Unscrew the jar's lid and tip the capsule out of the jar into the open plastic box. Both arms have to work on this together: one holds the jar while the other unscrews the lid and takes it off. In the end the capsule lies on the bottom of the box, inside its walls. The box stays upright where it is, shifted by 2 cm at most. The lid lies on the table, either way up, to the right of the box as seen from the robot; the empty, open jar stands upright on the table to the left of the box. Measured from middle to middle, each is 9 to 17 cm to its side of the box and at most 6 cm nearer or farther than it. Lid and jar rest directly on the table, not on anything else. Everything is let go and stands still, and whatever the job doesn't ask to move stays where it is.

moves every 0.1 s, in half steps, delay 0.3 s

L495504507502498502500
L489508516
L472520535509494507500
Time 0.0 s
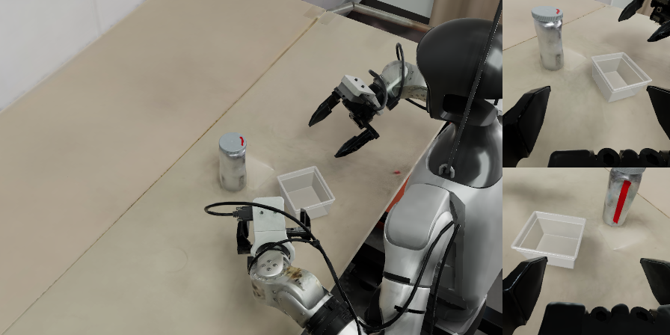C547 R535738488421544458451497587085e613721490 L512732442508528596599487496086e544723369

L460532551512492508500
L447544568516488511500
L442550577516488513500
L443550573516488513500
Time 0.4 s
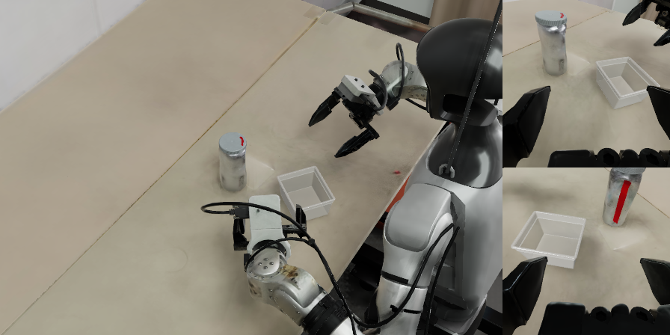C547 R535738488421544458451497587085e613721490 L509734447506523597599488497086e543726373

L452552565512490510500
L468536548510492509500
L481526534505496507500
L493512517503500506500
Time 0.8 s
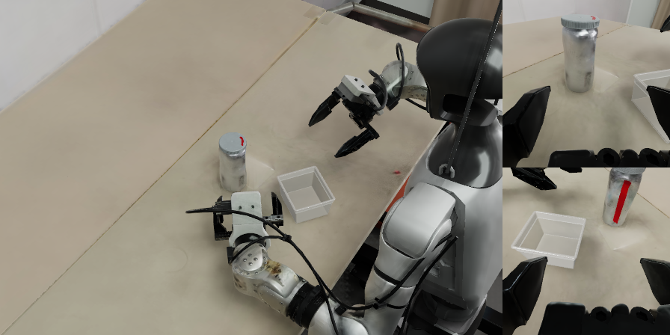C547 R535738488421544458451497587085e613721490 L499741459496512599600494504086e539733386

L498502511
L503496508
L504492510
L506492509
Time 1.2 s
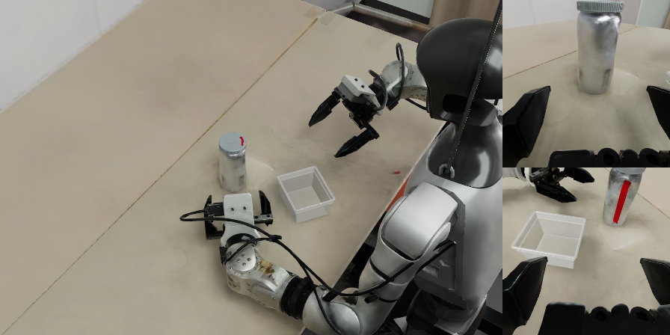C547 R535738488421544458451497587085e613721490 L494746464492509599600496509086e538734393

L506492509
L505494507
L503494506
L500496502
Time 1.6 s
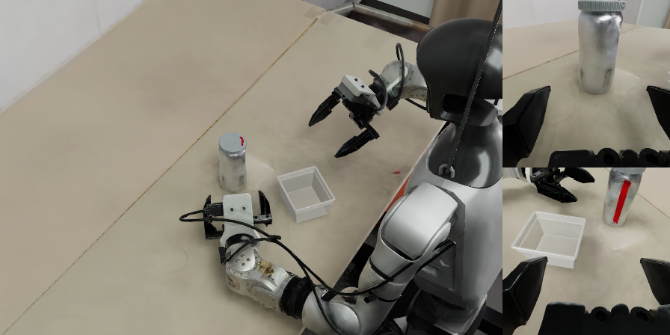C547 R535738488421544458451497587085e613721490 L494746464492508599600496508086e537734393

hold
hold
hold
L499502508
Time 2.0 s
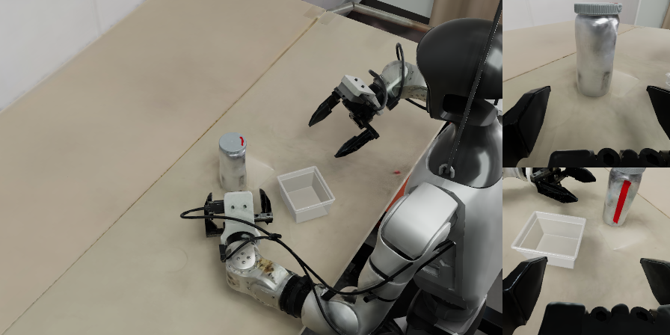C547 R535738488421544458451497587085e613721490 L495745465493508599600498507086e537734394

L499502516
L496504537
L495508552
L494512562
L494514560
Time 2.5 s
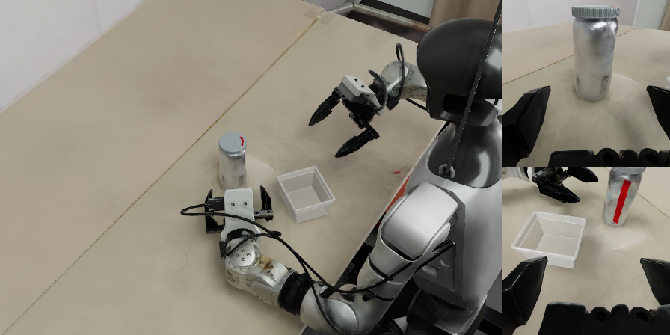C547 R535738488421544458451497587085e613721490 L495745467494507600600498506086e537734396

L497516555496498499492
L498514547496498499492
L500512535496500501494
L498508523
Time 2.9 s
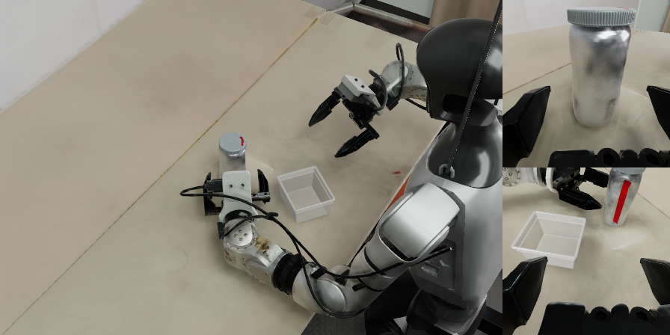C547 R535738488421544458451497587085e613721490 L494745478494507600600498507084e534733404

L500506510498500500460
L501504506500500500460
L501500504500500500460
L501500504500500500460
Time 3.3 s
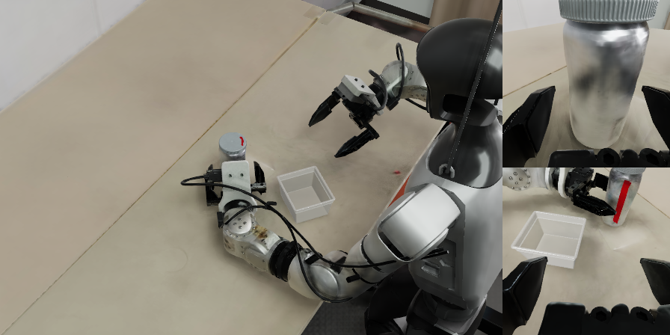C547 R535738488421544458451497587085e613721490 L493746483493508599600498507070e532732409

L502500502500500500460
L502500502500500500460
hold
hold
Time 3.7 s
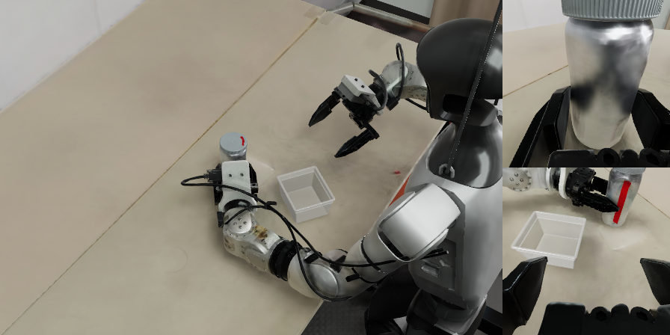C547 R535738488421544458451497587085e613721490 L493746484493508599600498507048e532732409

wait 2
R496498499498502500500 L500494500
R492494499496504501500 L500486500
R483486497490512500500 L500474500497498507490
R475476494484516503500 L498464498496496515490
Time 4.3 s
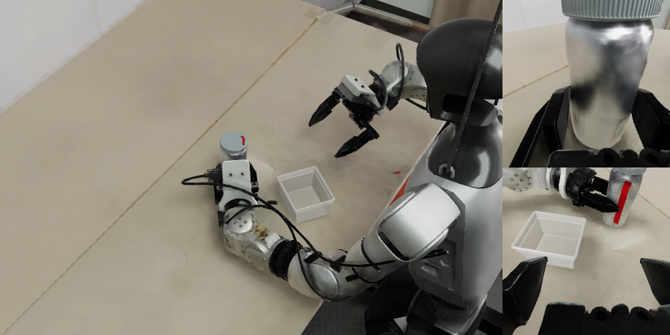C547 R535738488421544458451497587085e613722490 L493746484493508599600498507048e532732409

R466468494478522502500 L495464497493494530490
R461466495476526502500 L498466498491492542490
R460466493476526500494 L495474497489490553490
R462468492476526500494 L495478497490488559490
